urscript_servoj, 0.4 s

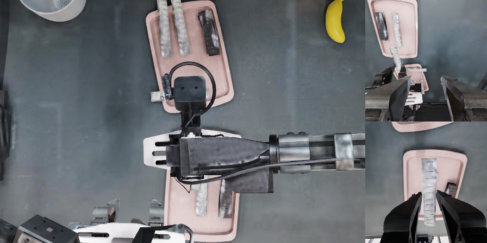R joints 4 23 -11 -1 78 91, -29 -8 119, 1 -2 -100, 4 -100 2, 19. L joints -23 14 -19 15 101 68, -105 77 242, 27 1 -96, -1 100 1, 46. Camera -8 -11 854, 5 3 -100, 2 -100 -3
servoj([0.0676, 0.3980, -0.1838, -0.0129, 1.3604, 1.5878]) # right
rq_move(178) # right
servoj([-0.3933, 0.2476, -0.3231, 0.2613, 1.7600, 1.1841]) # left
rq_move(68) # left

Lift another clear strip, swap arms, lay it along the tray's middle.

servoj([-0.1273, 0.3099, -0.2294, -0.0214, 1.4801, 1.4366]) # right
rq_move(230) # right
servoj([-0.2103, 0.5093, -0.5505, 0.2772, 1.6763, 1.3452]) # left
